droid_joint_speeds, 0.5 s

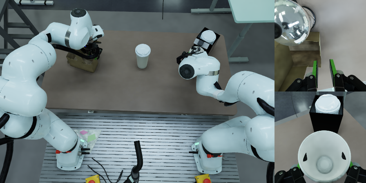R joints 23 -25 -3 -156 -78 144 110, 472 -315 155, 71 -34 -62, -43 -90 1, 79. L joints -37 -13 21 -133 5 122 -2, 460 289 139, 0 1 -100, -24 -97 -1, 30. Camera -249 10 1164, 43 1 -90, 3 -100 0

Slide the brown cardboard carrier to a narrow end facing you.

[0.12, 0.22, 0.13, 0.19, 0.03, 0.01, 0.04, 0.12, -0.01, 0.14, 0.05, -0.13, -0.04, 0.26, 0.06, 0.66]
